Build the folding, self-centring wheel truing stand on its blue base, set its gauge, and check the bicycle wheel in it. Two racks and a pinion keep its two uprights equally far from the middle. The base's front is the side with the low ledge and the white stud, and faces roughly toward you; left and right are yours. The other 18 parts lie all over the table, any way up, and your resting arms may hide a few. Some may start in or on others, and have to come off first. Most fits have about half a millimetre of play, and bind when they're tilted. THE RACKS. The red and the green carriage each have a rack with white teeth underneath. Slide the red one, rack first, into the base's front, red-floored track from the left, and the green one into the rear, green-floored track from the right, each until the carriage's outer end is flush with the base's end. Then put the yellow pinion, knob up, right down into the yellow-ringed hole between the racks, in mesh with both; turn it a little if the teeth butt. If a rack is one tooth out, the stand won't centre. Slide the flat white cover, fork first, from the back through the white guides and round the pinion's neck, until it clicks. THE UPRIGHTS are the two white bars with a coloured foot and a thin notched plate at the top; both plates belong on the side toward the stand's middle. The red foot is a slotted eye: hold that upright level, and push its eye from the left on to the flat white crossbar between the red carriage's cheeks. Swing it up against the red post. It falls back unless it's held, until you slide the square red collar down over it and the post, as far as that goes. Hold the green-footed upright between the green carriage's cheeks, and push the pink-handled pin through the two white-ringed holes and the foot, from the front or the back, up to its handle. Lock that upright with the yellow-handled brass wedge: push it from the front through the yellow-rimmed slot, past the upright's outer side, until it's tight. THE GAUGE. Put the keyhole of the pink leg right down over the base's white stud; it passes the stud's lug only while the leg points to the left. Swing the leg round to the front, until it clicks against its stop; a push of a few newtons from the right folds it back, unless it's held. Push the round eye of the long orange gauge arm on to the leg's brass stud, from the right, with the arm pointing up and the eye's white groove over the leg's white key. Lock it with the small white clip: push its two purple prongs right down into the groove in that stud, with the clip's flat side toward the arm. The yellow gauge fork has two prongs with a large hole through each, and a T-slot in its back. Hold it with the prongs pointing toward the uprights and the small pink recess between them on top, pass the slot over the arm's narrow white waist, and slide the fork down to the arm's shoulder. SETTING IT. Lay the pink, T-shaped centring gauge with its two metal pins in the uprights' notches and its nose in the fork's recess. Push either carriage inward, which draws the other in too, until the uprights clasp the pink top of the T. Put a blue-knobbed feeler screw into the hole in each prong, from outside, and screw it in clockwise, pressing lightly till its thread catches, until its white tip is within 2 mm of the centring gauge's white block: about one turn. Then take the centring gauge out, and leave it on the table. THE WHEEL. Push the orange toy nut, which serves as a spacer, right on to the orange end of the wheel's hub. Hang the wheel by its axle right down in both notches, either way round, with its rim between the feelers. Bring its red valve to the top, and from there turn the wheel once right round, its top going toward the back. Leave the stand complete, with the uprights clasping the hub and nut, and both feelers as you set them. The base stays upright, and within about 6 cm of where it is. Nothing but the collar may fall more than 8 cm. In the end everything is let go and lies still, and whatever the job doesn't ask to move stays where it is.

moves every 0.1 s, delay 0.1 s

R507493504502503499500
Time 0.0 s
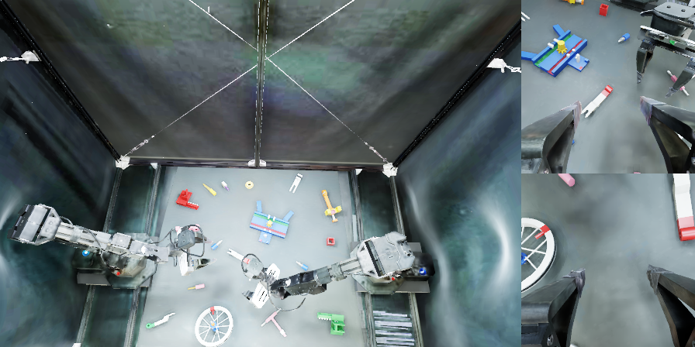C564 R499802281438577511549528582060 L472772305586549513524483404060

R514486508504507499500
R521484519505510499475
R522482525506511500475
R520486527506510499485
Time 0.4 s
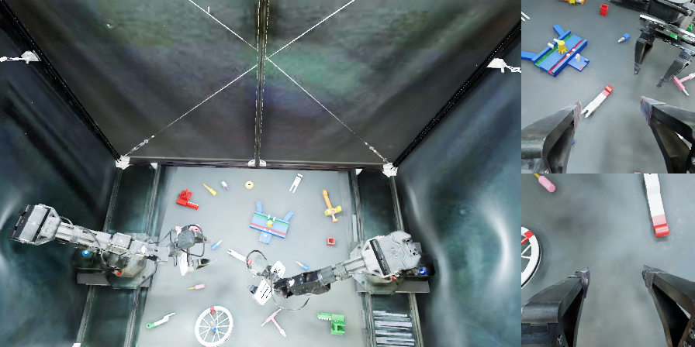C564 R505800287442578522559522578038 L472772305586549513524483404060

R518489531506509499488
R518493536505510499490
R516495537505510500494
R515495538505510500500
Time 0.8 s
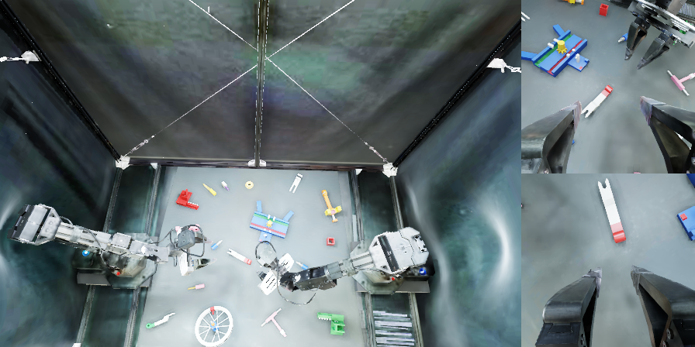C564 R512798298447578534568515572027 L472772305586549513524483404060

R516497537505509499500
R514496536505509500500
R513497537505510500500
R514500538505510499500
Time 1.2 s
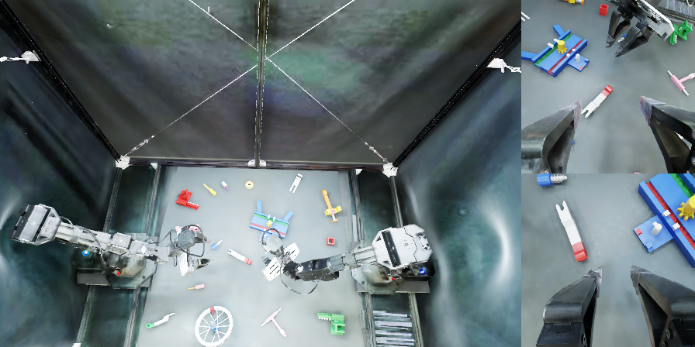C564 R517799311453576544576509565027 L472772305586549513524483404060

R513500537505509499500
R512501538505510500500
R511503535505510500500
R510503532505509499500
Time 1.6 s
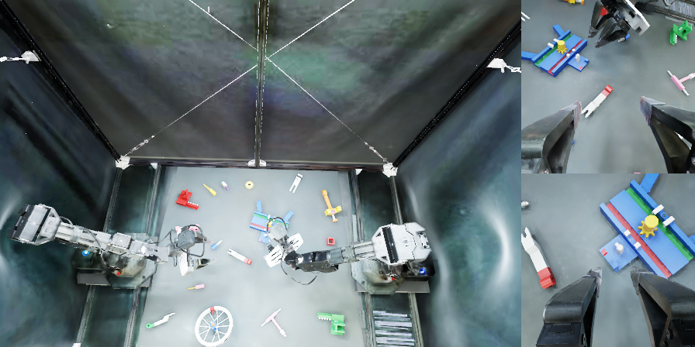C564 R521799324459574554583506556027 L472772305586549513524483404060

R508505525504506498500
R505506520504505499500
R503508516503505499500
R501508513503504499500
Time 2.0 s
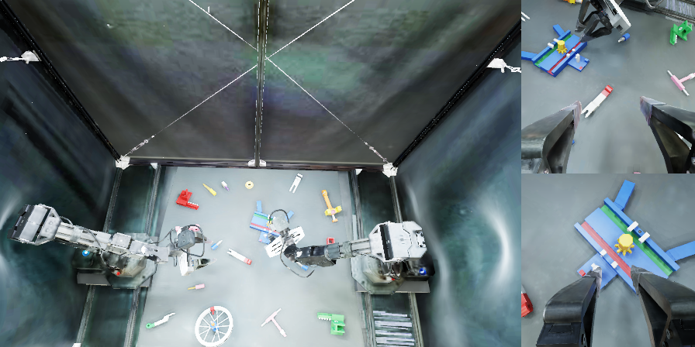C564 R523801331464572559586502550027 L472772305586549513524483404060

R500506511502504499500
R498503510502503500500
R496501510501503501500
R496501509501503501500
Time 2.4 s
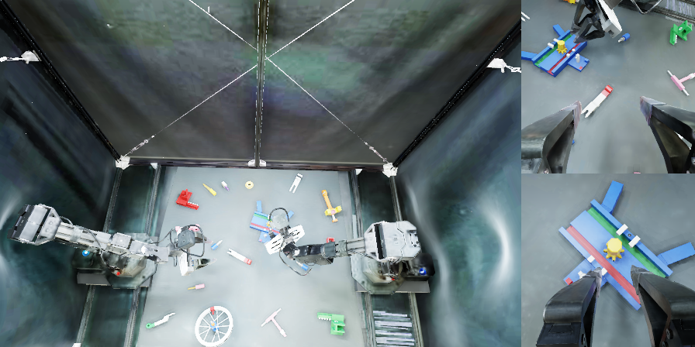C564 R525804335468572562588499547027 L472772305586549513524483404060

R495501508502503502500
R496501506502503501500
R496499504
R496498502
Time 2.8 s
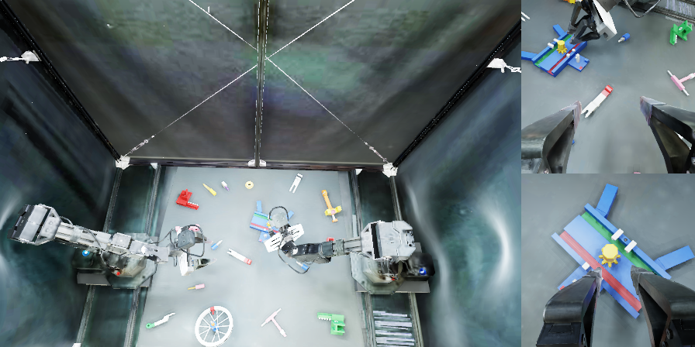C564 R525805337470571564589498545027 L472772305586549513524483404060

R495497502
R495496501
R496497501
R497497501
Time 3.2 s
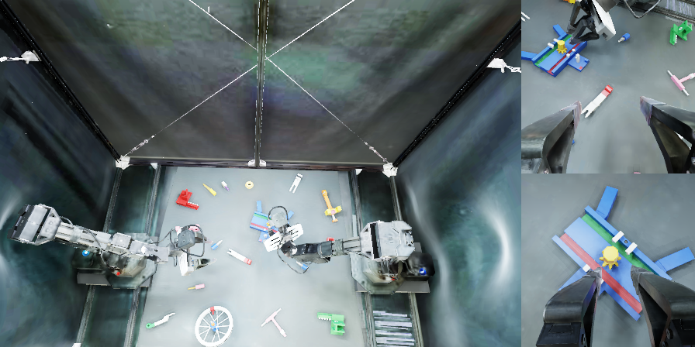C564 R524804337469570564589498545027 L472772305586549513524483404060

R498498500
hold
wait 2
R497503504
R494506507499501501500
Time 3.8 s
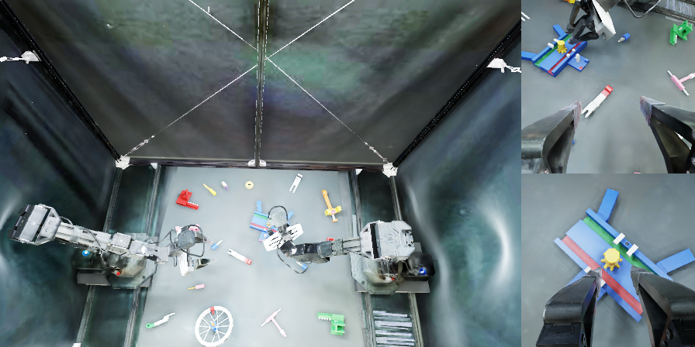C564 R523804337469570564590499544027 L472772305586549513524483404060

R495506507
R496505506
R497505505
R498504503
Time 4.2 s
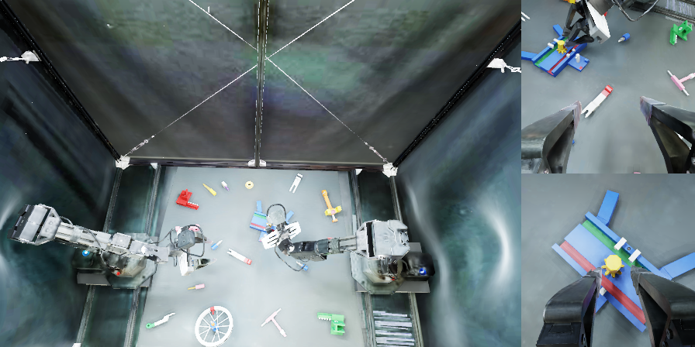C564 R522807339470571564590499543027 L472772305586549513524483404060

R497504504
R496504504
R497504503
R497504504
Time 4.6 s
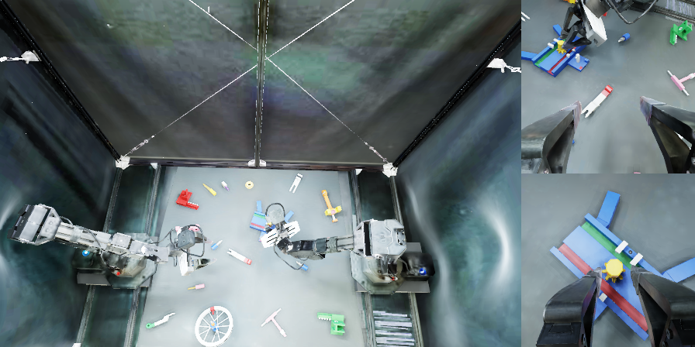C564 R521808341470571564590499543027 L472772305586549513524483404060

R497505505
R497503504
R499501502
hold
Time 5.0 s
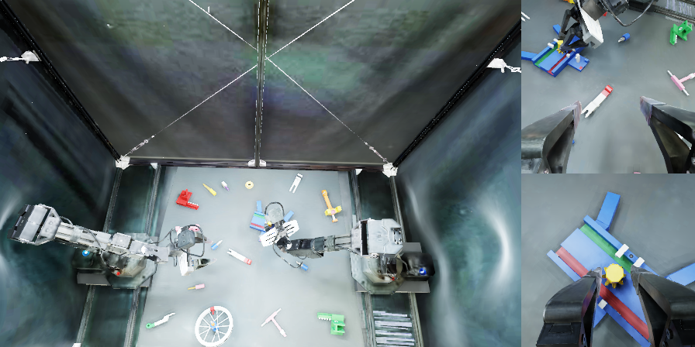C564 R521809342470571564590499543027 L472772305586549513524483404060

hold
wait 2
R499500500500500500474
R500501500500500499474
R500500500500500500485
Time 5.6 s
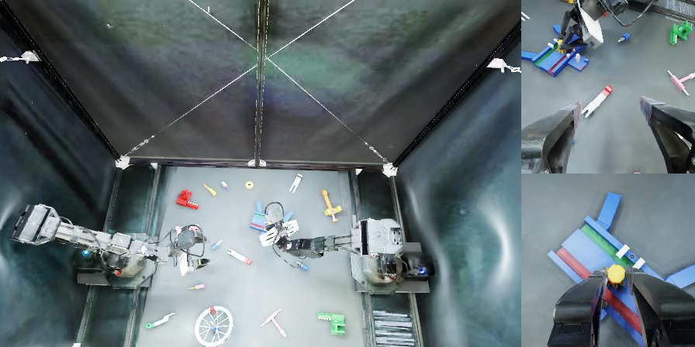C564 R521809342470570564590499543016 L472772305586549513524483404060

R500499500500500500485
R500499500501500500485
R500497499
R500494500
R500490500
R500486500
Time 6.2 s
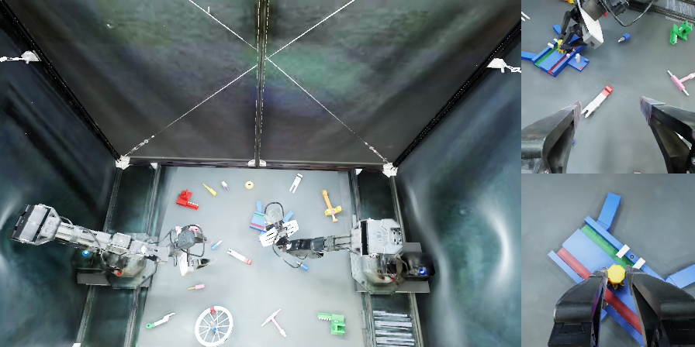C564 R521809342470570564590499544016 L472772305586549513524483404060

R500477500
R500472500
R499478500
R497486499
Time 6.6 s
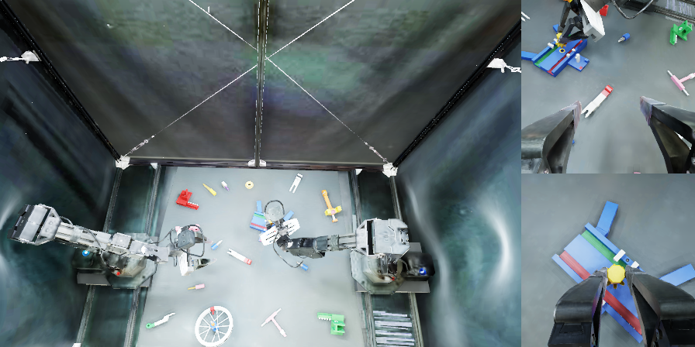C564 R521803342471570565590498543016 L472772305586549513524483404060

R499493499
R499494499
R498494500
R499496500
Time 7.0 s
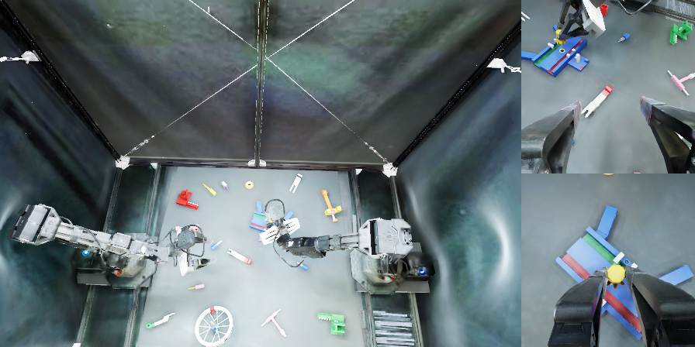C564 R521801342470570565590499543016 L472772305586549513524483404060

hold
hold
hold
hold
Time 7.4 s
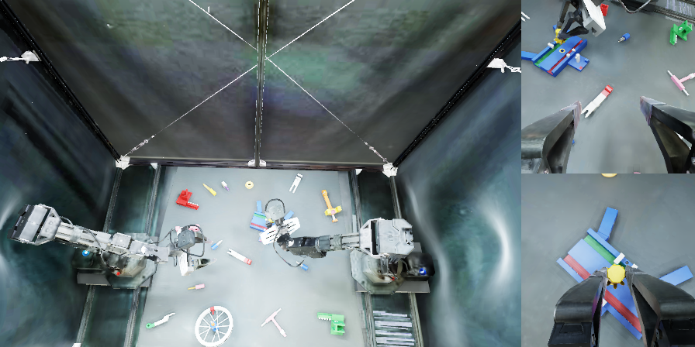C564 R521801342470570565590499543016 L472772305586549513524483404060

hold
R500493497495500500490
R499486494491501500490
R499485487485503500490
R499488480480504500490
R499494472478504501490
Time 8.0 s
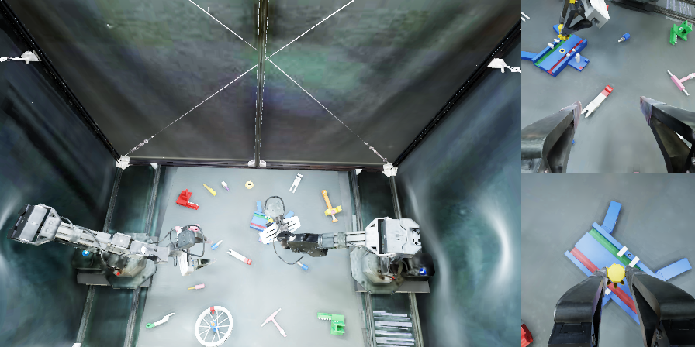C564 R521797339471578556590502543016 L472772305586549513524483404060

R499499468477504501490
R499504465477505501490
R498507464477505501490
R498510464477504500490
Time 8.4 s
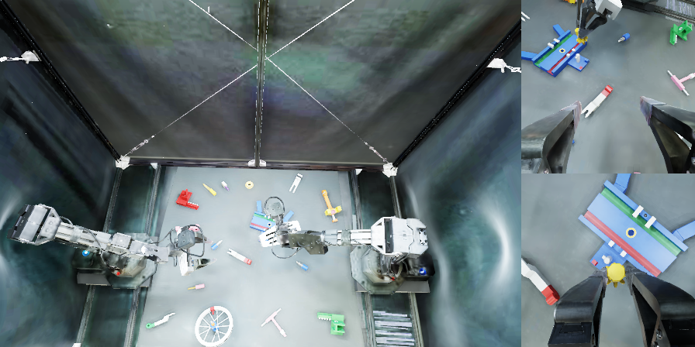C564 R521797327473590534592513538016 L472772305586549513524483404060

R498510463477504500490
R498514466477504500490
R499519468478504500490
R498516481485504500490
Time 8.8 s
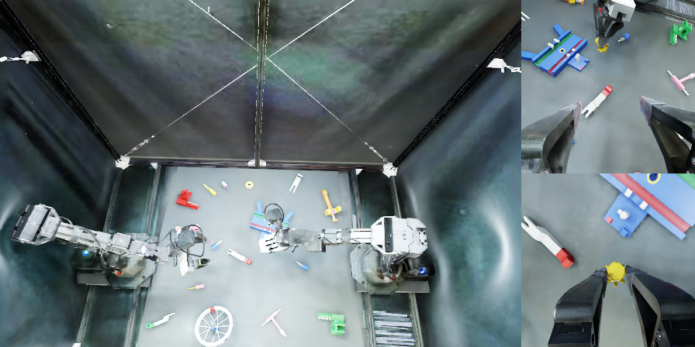C564 R520800313472596507592524530016 L472772305586549513524483404060

R500520487487504499490
R502524490488503498490
R503525492488503498490
R505525493490502498490
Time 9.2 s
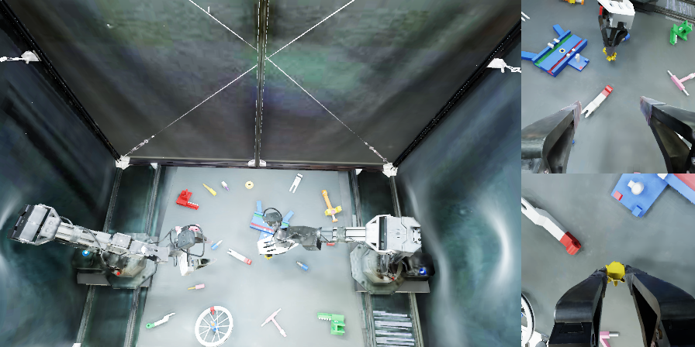C564 R518804309472596493593529524016 L472772305586549513524483404060

R505519495493502498490
R505518497496502498490
R506517499498502498490
R506518500
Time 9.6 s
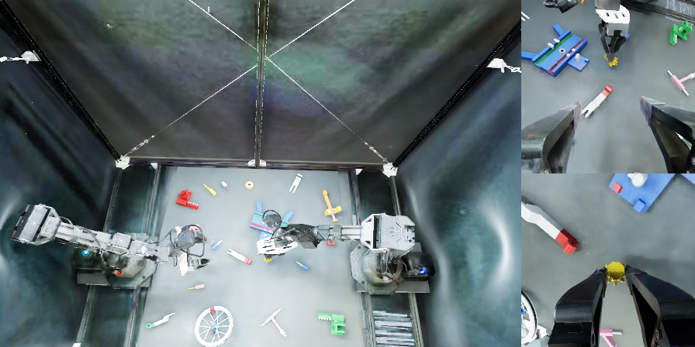C564 R518808308471595488593531522016 L472772305586549513524483404060

R506518501
R506516501
R507516500
R506515500
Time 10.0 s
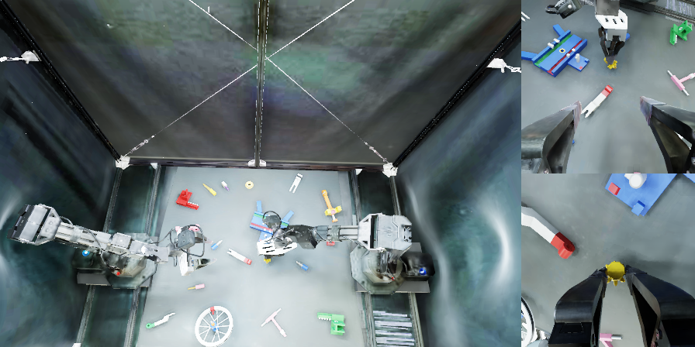C564 R518810308471595488593531521016 L472772305586549513524483404060

R506513500
R507511500
R506510501
R506509500
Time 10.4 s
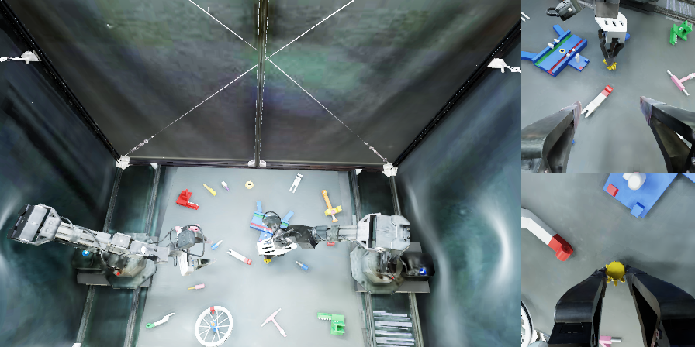C564 R518811308471595488593531521016 L472772305586549513524483404060

R506510501
R504507501
R504505501
R502502500
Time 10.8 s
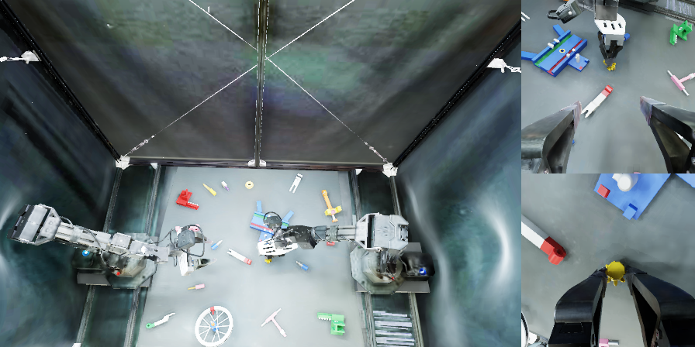C564 R519813308472595488593530521016 L472772305586549513524483404060

R502502500
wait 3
R501501500500499499522
R501501500500499499522
R501501500500500499518
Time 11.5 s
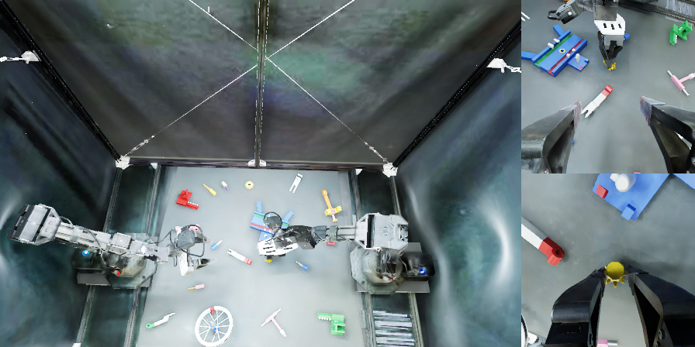C564 R520814308474596488594528521034 L472772305586549513524483404060

R498497500
R498498500
R499498499
R497497500
R499492501 L501490504498497498500
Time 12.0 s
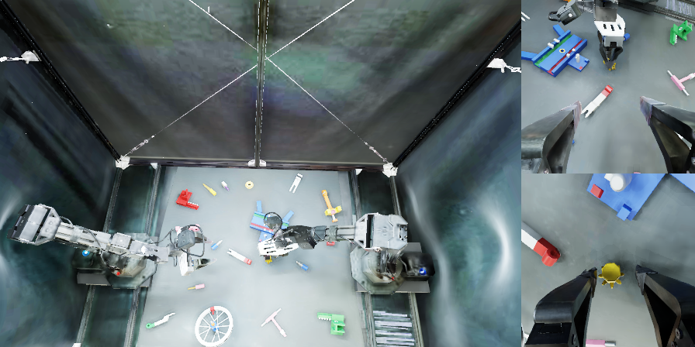C564 R520814308474596488594528521036 L472772305586549513524483404060

R501487502 L502480508496494495500
R503474503 L502463518494488493500
R506464506 L503450526492484491500
R503471504 L499451529491484493500
